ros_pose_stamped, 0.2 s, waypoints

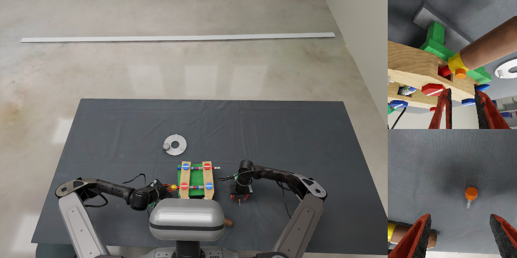R 302 -235 52, -33 2 -94, 1 -100 -3, 55. L 329 104 170, 41 -35 -84, 70 71 4, 22. Camera 52 -24 1212, 50 1 -87, -1 -100 -2
right_pose: {position: {x: 0.3016, y: -0.2352, z: 0.0523}, orientation: {x: -0.986, y: -0.010, z: 0.167, w: 0.014}}
right_gripper: {position: 0.0551}
left_pose: {position: {x: 0.3292, y: 0.1044, z: 0.1695}, orientation: {x: 0.369, y: 0.886, z: -0.087, w: 0.267}}
left_gripper: {position: 0.0216}

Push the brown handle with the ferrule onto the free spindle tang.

right_pose: {position: {x: 0.2963, y: -0.2351, z: 0.0669}, orientation: {x: -0.987, y: -0.018, z: 0.158, w: 0.013}}
left_pose: {position: {x: 0.3294, y: 0.1043, z: 0.1694}, orientation: {x: 0.369, y: 0.886, z: -0.087, w: 0.268}}
left_gripper: {position: 0.0220}
